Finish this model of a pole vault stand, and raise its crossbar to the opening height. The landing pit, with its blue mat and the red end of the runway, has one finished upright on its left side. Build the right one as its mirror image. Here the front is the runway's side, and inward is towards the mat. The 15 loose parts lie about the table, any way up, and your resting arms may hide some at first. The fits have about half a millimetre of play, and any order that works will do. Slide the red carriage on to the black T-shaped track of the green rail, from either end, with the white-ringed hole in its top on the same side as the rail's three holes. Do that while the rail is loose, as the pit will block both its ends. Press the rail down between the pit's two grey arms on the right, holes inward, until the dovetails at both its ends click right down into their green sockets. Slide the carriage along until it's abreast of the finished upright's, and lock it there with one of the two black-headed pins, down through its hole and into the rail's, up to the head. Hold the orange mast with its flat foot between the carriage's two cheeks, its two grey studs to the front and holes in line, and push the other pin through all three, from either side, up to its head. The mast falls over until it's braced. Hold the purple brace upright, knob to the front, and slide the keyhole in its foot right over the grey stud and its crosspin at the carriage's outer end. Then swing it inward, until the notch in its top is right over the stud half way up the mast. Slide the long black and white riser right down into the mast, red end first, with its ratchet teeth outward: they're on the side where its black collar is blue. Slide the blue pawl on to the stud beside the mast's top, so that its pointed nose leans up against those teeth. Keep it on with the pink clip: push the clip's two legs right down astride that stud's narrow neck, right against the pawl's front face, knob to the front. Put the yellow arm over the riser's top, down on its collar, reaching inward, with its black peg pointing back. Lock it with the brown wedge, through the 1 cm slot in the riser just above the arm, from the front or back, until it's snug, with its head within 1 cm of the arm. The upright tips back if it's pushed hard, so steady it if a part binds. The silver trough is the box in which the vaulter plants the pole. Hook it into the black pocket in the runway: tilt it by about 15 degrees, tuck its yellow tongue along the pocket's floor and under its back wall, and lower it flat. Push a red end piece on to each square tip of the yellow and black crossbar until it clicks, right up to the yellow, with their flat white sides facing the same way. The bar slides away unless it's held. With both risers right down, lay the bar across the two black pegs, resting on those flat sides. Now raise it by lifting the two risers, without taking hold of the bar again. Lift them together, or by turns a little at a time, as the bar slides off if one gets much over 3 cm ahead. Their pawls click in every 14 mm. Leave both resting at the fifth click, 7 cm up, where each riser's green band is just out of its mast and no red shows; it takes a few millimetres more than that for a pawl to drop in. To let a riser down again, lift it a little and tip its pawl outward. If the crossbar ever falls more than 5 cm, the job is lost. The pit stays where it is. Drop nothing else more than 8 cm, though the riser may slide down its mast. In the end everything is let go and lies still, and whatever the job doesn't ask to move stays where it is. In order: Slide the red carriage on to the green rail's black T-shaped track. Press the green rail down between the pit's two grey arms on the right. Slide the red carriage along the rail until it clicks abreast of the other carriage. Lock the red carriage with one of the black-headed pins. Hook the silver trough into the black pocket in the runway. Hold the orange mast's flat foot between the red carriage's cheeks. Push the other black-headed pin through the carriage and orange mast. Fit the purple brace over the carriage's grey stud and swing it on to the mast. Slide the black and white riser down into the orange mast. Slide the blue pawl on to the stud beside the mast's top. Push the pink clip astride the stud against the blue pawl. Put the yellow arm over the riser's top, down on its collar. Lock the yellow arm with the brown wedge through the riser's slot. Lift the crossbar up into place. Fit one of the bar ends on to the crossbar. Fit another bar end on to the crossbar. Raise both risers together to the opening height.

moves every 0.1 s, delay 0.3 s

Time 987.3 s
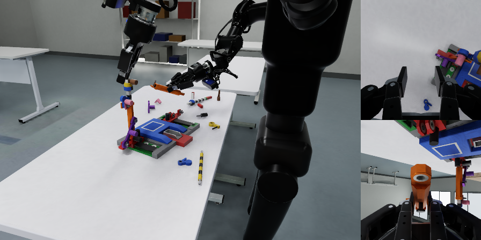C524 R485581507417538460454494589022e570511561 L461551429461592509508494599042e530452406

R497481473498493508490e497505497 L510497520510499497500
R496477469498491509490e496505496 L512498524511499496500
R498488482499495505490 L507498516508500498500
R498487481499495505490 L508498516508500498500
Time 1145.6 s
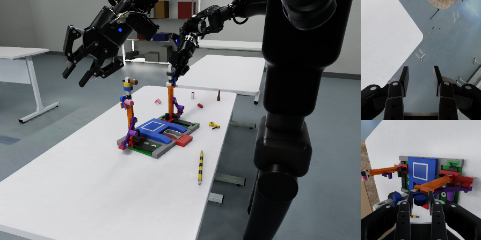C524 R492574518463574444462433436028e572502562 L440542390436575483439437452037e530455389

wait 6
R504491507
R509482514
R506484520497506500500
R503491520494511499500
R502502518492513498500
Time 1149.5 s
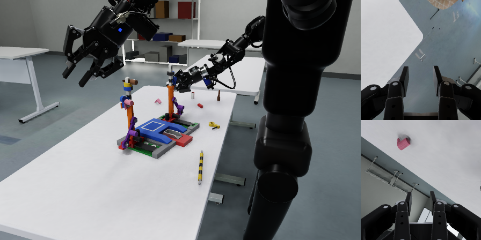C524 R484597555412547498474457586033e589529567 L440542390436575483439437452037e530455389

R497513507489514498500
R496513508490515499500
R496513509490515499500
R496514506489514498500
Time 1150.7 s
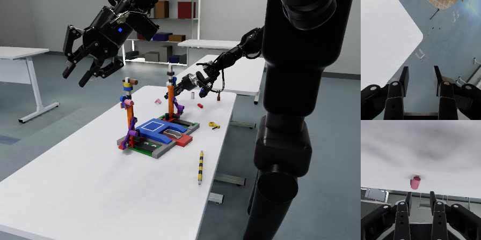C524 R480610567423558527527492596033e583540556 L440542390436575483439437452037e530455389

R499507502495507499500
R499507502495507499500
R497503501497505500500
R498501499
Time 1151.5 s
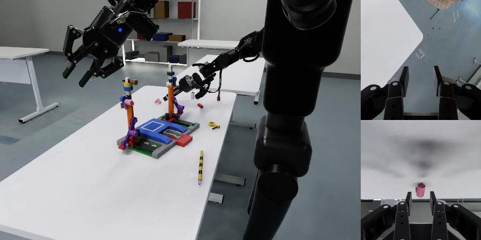C524 R479613569427561531538498592033e581543552 L440542390436575483439437452037e530455389

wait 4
R498502501
R495504502
R495503502
R495502501
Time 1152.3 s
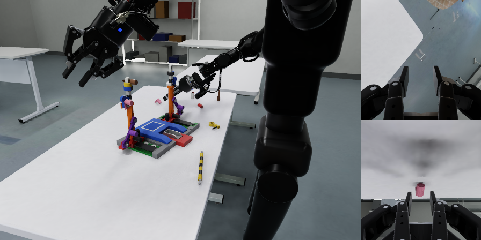C524 R479613569427561531539499592033e580543552 L440542390436575483439437452037e530455389

R495503502
R496503502
R496503501
R495504501
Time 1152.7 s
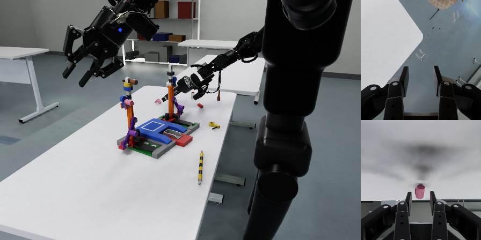C524 R477614570427561531539499592033e578543550 L440542390436575483439437452037e530455389

R495503501
R495502501500499501500
R495503502
R497503502
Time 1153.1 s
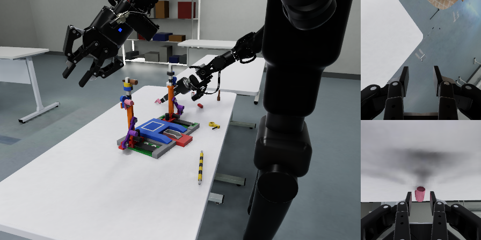C524 R475616570427561531539499592033e575543547 L440542390436575483439437452037e530455389

R496502501
R496502501
R497502501
R497502501
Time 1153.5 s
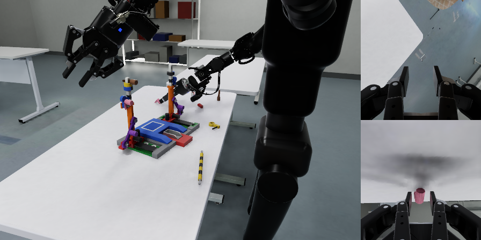C524 R474617571426561531539500592033e573543545 L440542390436575483439437452037e530455389

R496502502
R496502501
R496502500
R496502501
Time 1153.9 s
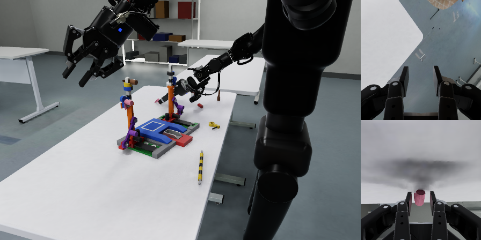C524 R472618572427561531539500592033e571543541 L440542390436575483439437452037e530455389

R497501501
hold
hold
hold
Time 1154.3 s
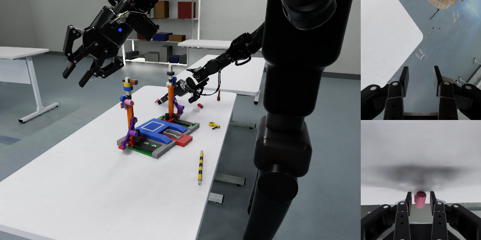C524 R471619572427561531539500592033e568543537 L440542390436575483439437452037e530455389

hold
R500499500500500500492
R500500500500500500492
R502501502500500499495
hold
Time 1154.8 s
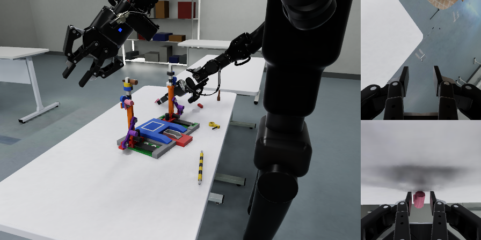C524 R471618572426560530538500592031e567543537 L440542390436575483439437452037e530455389

hold
hold
R500501500500500500493
R500501500500500500493
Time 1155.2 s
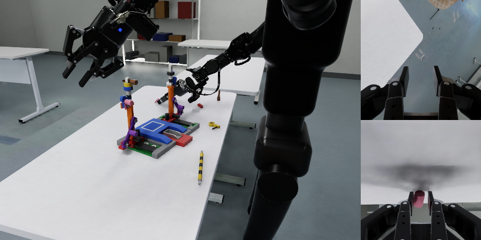C524 R471618572427561530538500592026e567543537 L440542390436575483439437452037e530455389

R499499498
R499499498
R501501502
R501501501
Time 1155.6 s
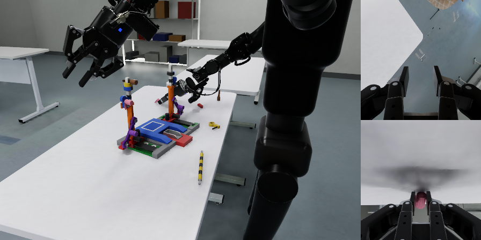C524 R471618572426561530538500592020e567543537 L440542390436575483439437452037e530455389

R499499498
hold
R501501503
R501500501
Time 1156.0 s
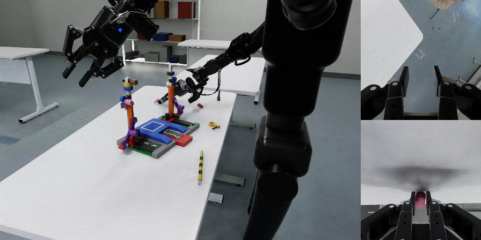C524 R471618571426561530538500593020e567543537 L440542390436575483439437452037e530455389

R499499498
R500501500500500500490
R501501502500501500490
R498498497500500500493
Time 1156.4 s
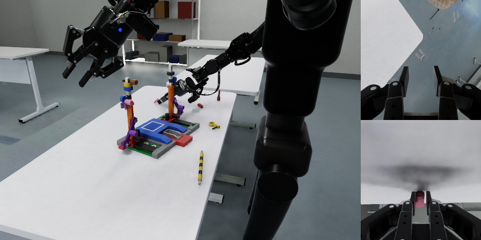C524 R471618571426560530538500593020e567543537 L440542390436575483439437452037e530455389

R499499499500500500495
R501501502500500500495
R500500501500500500495
R499499498500500500485
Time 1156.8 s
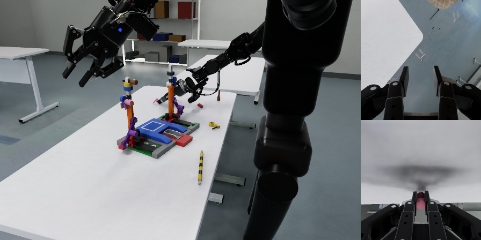C524 R471619572427561531538500592015e567543537 L440542390436575483439437452037e530455389

hold
hold
R501501502
hold
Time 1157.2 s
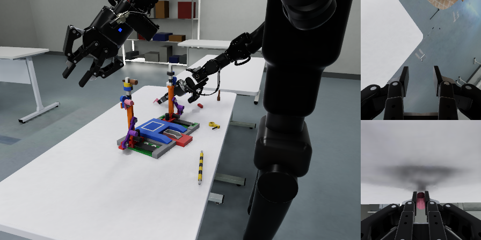C524 R471618572427560531538500592015e567543537 L440542390436575483439437452037e530455389

hold
hold
hold
hold
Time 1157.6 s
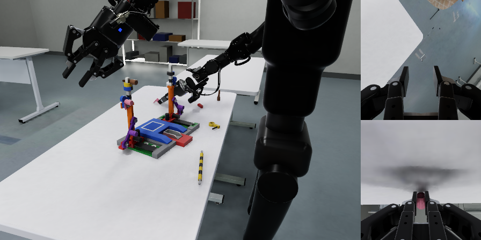C524 R471619572427561531539499592015e567543537 L440542390436575483439437452037e530455389

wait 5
R503500498500499500490
R506500497499498500490
R507502502
R508502504501499500490
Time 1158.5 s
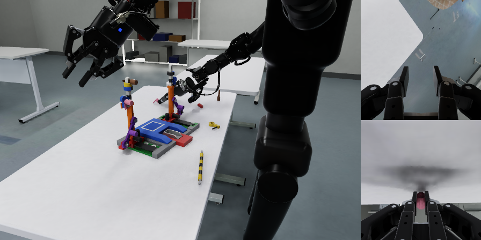C524 R471618571426560530538500593015e568543538 L440542390436575483439437452037e530455389

R507501499
R507502501500499499490
R506501500500498499490
R507500499
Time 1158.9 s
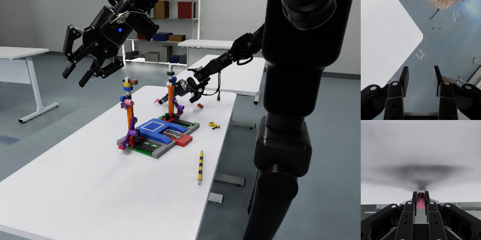C524 R473618570426560528536500593015e572544543 L440542390436575483439437452037e530455389

R507501501
R507502501501498500490
R507501499
R506501500500499500490
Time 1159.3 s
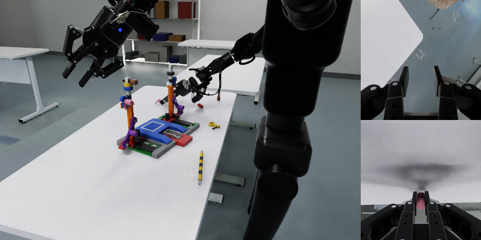C524 R475618569425561527534501594015e575544546 L440542390436575483439437452037e530455389

R504501501
R502501502
R501501502
R501501502
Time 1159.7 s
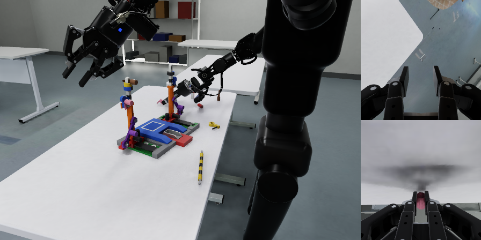C524 R476618568425561525532501595015e577544548 L440542390436575483439437452037e530455389

hold
hold
R501500500500499500529
R501500500500499500529
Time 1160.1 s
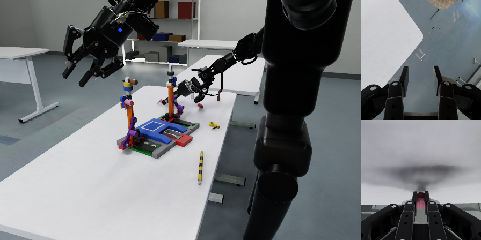C524 R477619569425561525532500595015e577544548 L440542390436575483439437452037e530455389

R501500501500500499523
R500500500500500500506
hold
hold
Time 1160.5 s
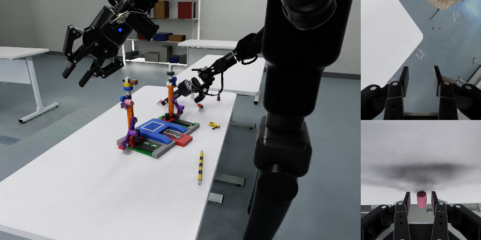C524 R477619569425561525532500595042e577544548 L440542390436575483439437452037e530455389

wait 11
R510493497
R520485494
R521482497504496499500
R517483500508491498500
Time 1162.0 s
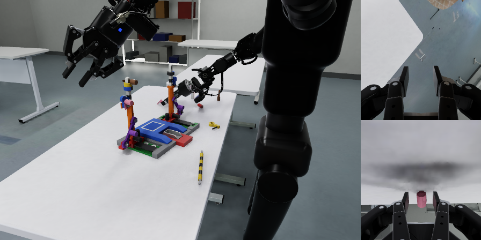C524 R478617567424561525531500595043e579543550 L440542390436575483439437452037e530455389

R509487501511488498500
R503490503512487498500
R500491502512486497500
R499490502512486498500
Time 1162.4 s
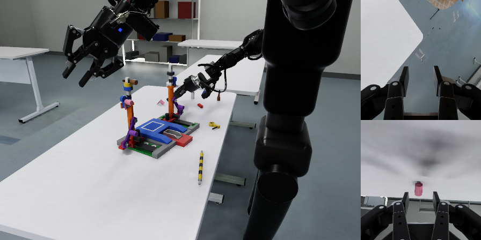C524 R485612566423560522520490598043e586540558 L440542390436575483439437452037e530455389

R498490502512486498496
R498491502512486498500
R498491502513486498500
R498492502513486498500
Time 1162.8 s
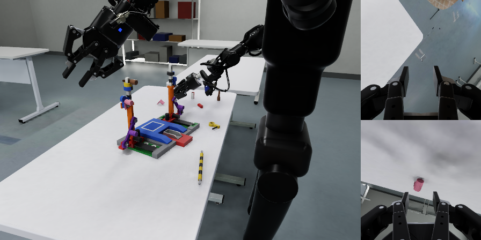C524 R485609565422560516498472596042e587535562 L440542390436575483439437452037e530455389

R497493501512487497500
R497493502512487497500
R497492502513487498500
R498492503513487498500
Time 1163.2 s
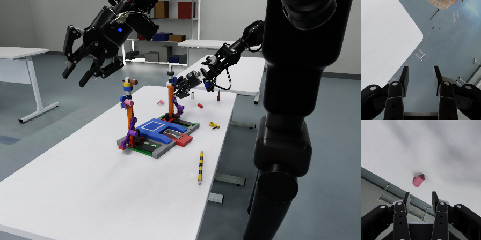C524 R485608565422562510477456587040e586531564 L440542390436575483439437452037e530455389

R498493501513487497500
R497493501513487497500
R496494500513487497500
R497494502513488498500
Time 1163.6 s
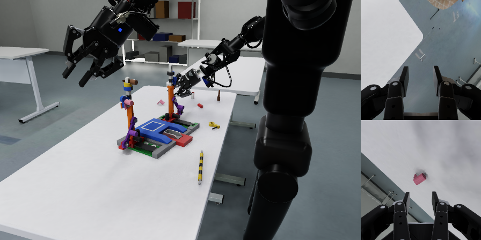C524 R486607566424564507458442570040e584526565 L440542390436575483439437452037e530455389

R497494501513488498500
R497495501513487497500
R497495500513487497500
R497495500514488498500
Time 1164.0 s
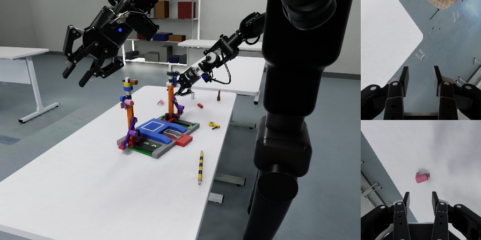C524 R486606566426567506443433548040e582522566 L440542390436575483439437452037e530455389

R497496499514488498500
R496497497513488497500
R496498497513488497500
R496497498514488498500
